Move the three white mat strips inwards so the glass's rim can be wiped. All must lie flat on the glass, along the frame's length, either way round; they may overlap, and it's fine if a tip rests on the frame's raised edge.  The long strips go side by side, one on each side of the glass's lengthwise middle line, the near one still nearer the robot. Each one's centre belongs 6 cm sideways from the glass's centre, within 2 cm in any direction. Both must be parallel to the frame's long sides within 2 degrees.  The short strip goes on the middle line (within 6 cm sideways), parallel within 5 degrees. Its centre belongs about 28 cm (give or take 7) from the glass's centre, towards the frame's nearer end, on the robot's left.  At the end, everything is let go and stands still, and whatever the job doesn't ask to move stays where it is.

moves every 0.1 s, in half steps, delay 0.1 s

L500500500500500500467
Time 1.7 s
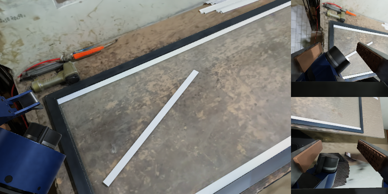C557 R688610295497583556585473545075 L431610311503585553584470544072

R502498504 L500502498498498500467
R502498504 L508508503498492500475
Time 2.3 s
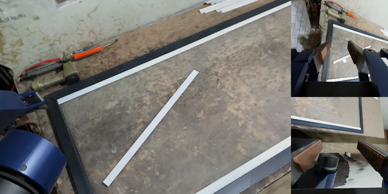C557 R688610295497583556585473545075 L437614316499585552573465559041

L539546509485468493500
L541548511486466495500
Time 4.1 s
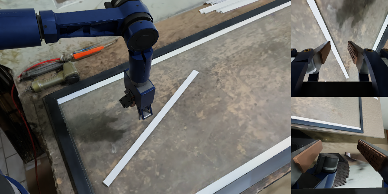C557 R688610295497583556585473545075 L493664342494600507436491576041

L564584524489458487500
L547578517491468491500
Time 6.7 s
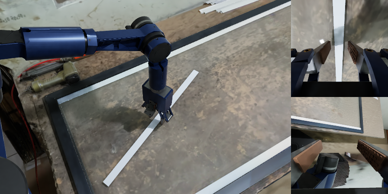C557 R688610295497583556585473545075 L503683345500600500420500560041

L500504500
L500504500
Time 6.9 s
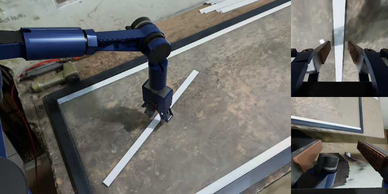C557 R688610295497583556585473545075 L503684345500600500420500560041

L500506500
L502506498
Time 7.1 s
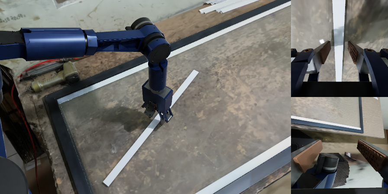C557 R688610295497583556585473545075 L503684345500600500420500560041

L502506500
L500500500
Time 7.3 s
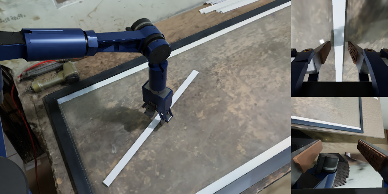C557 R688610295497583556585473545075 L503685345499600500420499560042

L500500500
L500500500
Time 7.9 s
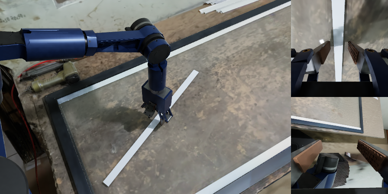C557 R688610295497583556585473545075 L503684345499600500420499560043

hold
L500500500500500500495
L502500500500500500495
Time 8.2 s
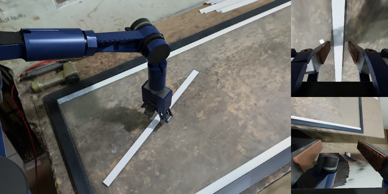C557 R688610295497583556585473545075 L503684345500600500420500560040

L502500500500500500493
L500500500500500500493
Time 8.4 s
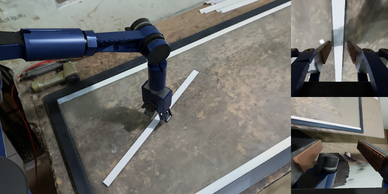C557 R688610295497583556585473545075 L503684345500600500420500560036

L500500500500500500493
L500502500500500500493
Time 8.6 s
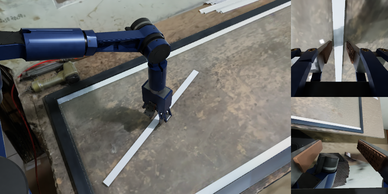C557 R688610295497583556585473545075 L503684345500600500420500560031

L500500502500500500493
L500500500500500500495
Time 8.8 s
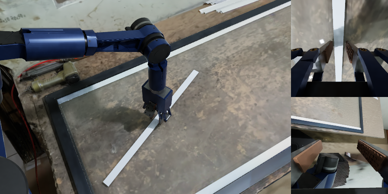C557 R688610295497583556585473545075 L503684345500600500420500560027

L500500500500502500493
L500498500500500500493
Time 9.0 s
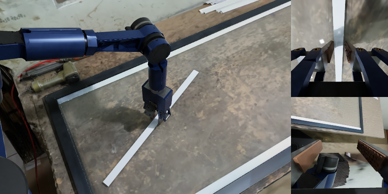C557 R688610295497583556585473545075 L503684345500600500420500560024

L500500500500500500495
hold
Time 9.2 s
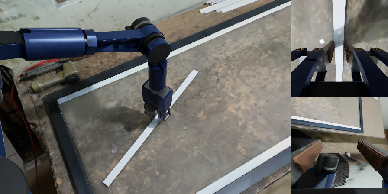C557 R688610295497583556585473545075 L503684345500600500420500560023

hold
hold
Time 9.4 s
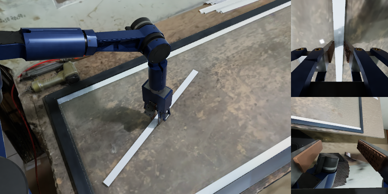C557 R688610295497583556585473545075 L503684345500600500420500560023

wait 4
L500498500
L502494500
L508492499500508500500
L512492499500516500500
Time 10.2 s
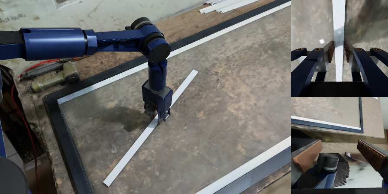C557 R688610295497583556585473545075 L504683346500600501421499562023

L518492501500522500500
L522494502500526500500
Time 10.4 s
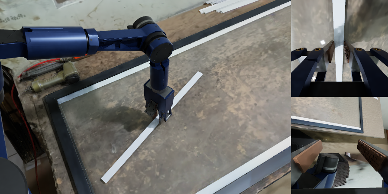C557 R688610295497583556585473545075 L506682346500600501429499570023

L526496502500528500500
L528498502500528500500
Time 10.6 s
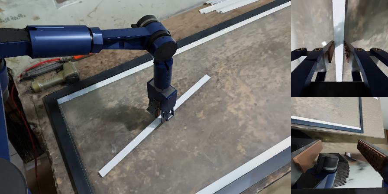C557 R688610295497583556585473545075 L508682346500600501435499576023

L528500502500528500500
L526502500500528500500
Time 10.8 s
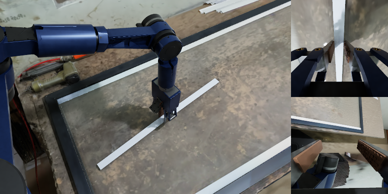C557 R688610295497583556585473545075 L511682346500600501445499584023

L520504501500520500500
L516506501500516500500
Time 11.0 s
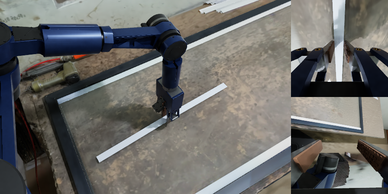C557 R688610295497583556585473545075 L513683346500600501450499587023

L508506499500510500500
L504504500
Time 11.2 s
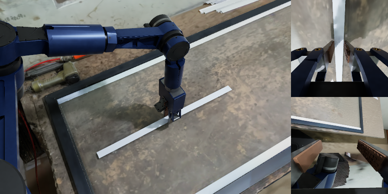C557 R688610295497583556585473545075 L514683346500600501454499589023

hold
hold
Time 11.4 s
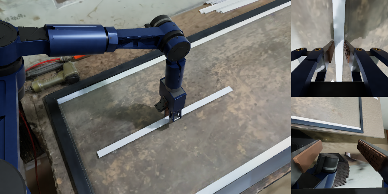C557 R688610295497583556585473545075 L514683346500600501454499589023

hold
hold
L500500500500500500520
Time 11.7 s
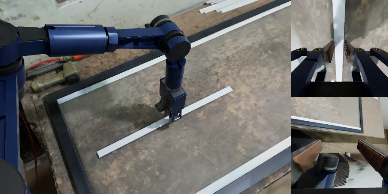C557 R688610295497583556585473545075 L514683346500600501454499589023

L500500500500500500520
L500500500500500500515
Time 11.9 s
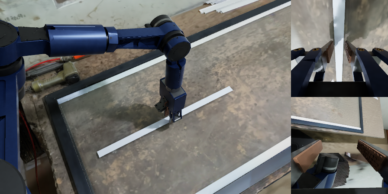C557 R688610295497583556585473545075 L514683346500600501454499589039

hold
hold
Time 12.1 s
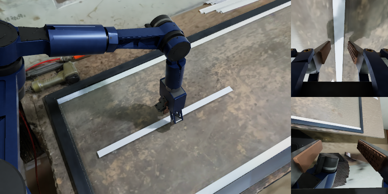C557 R688610295497583556585473545075 L514683346500600501454499589041

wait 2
L502494498
L504488498
L527478486500500500466
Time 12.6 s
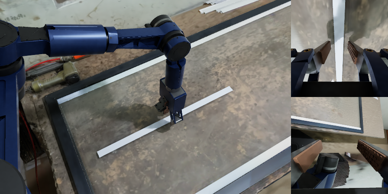C557 R688610295497583556585473545075 L514682346500600501454499589041

L550470471500500500466
L577472455500502498476
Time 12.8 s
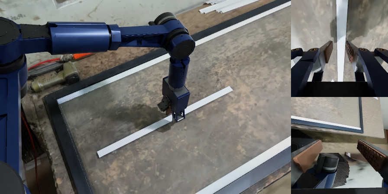C557 R688610295497583556585473545075 L519679343499600501453499588011

L595476447
L600482443500500500507
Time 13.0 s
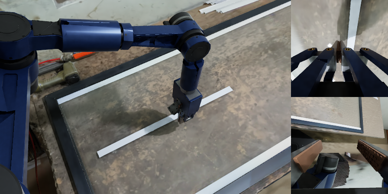C557 R688610295497583556585473545075 L529677337500600500454500589000

L602488441500500500506
L602494439500502500505
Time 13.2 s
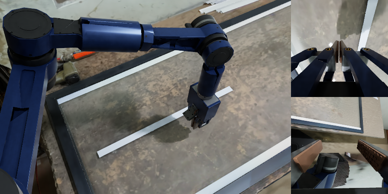C557 R688610295497583556585473545075 L540675331500600500453500588002

L602496439500502500505
L602500439500502500505
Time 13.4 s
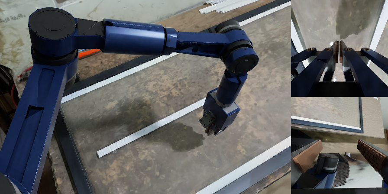C557 R688610295497583556585473545075 L553675324500600500453500588002

L602502439500500500505
L600508439
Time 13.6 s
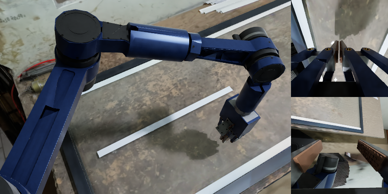C557 R688610295497583556585473545075 L561675319500600500453500588003

L600512439
L583516448
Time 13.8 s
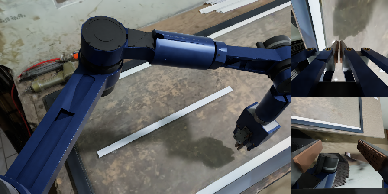C557 R688610295497583556585473545075 L573677312500600500453500588003

L567520457
L539518477
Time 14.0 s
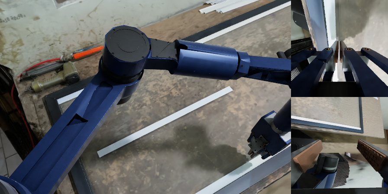C557 R688610295497583556585473545075 L579679308500600500453500588003

L515514489
L504506498
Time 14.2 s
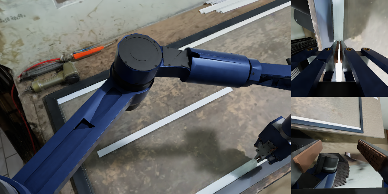C557 R688610295497583556585473545075 L580680308500600500453500588003

hold
hold
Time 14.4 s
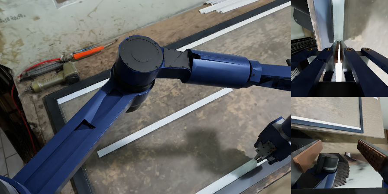C557 R688610295497583556585473545075 L580680308500600500453500588003

hold
L500510500
L500520498
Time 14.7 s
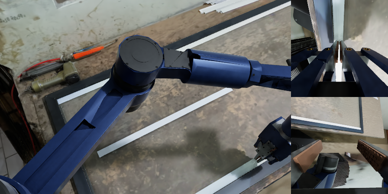C557 R688610295497583556585473545075 L580680308500600500453500588003

L500518498
L500512498
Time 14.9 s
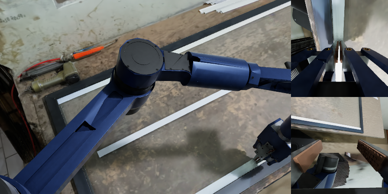C557 R688610295497583556585473545075 L580683307500600500453500588003

L500506500
L500504500
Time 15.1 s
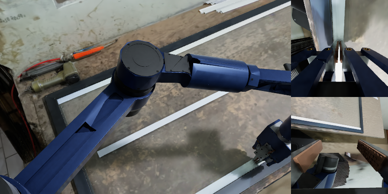C557 R688610295497583556585473545075 L580683307500600500453500588003

hold
hold
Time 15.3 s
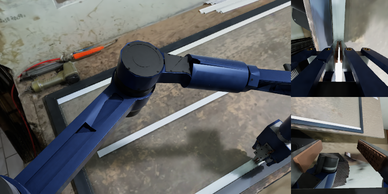C557 R688610295497583556585473545075 L580683307500600500453500588003

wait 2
L498498504
L496498506
L495500510
L493500513
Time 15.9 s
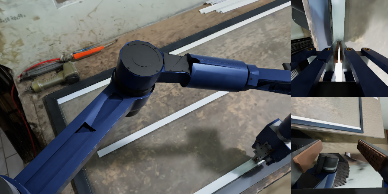C557 R688610295497583556585473545075 L580683309500600500453500588003

L491500513
L491500515
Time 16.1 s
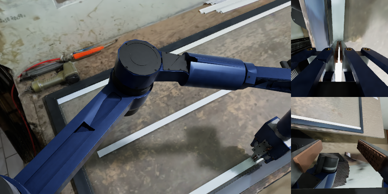C557 R688610295497583556585473545075 L579683310500600500453500588003

L493500515
L493500515
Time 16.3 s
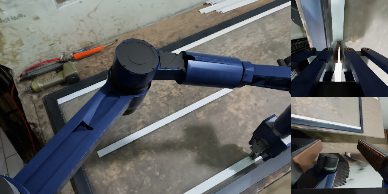C557 R688610295497583556585473545075 L578683312500600500453500588003

L491500515
L491500515
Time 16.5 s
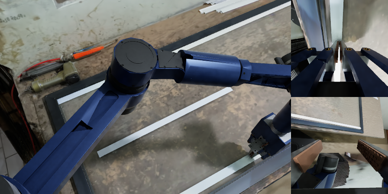C557 R688610295497583556585473545075 L577683313500600500453500588003

L495496508
L498492502
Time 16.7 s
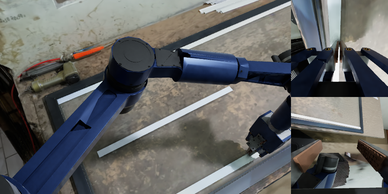C557 R688610295497583556585473545075 L577683314500600500453500588003

L502496498502498500539
L504500494502498500539
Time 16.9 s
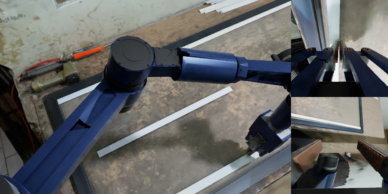C557 R688610295497583556585473545075 L577683314500600501452499588023

L504502496500500500528
L502500498498500500509
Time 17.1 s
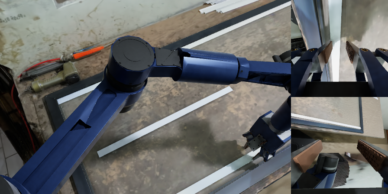C557 R688610295497583556585473545075 L577683313500600501452499588041

hold
hold
